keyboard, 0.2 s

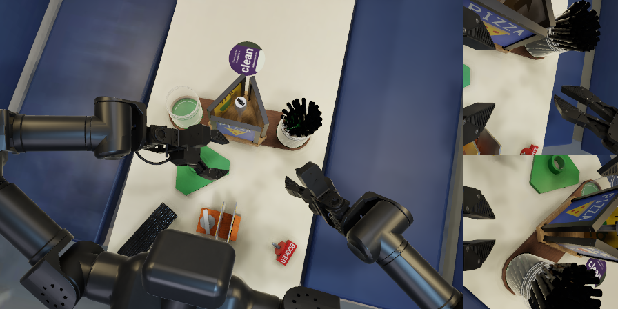R 171 1113 130, -32 85 42, 80 0 61, 29. L -25 1069 180, 65 76 -2, -1 -1 -100, 74. Camera 1259, -1 98 17, 100 1 0

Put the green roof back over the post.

L> a14 f22 s13 q2 j1
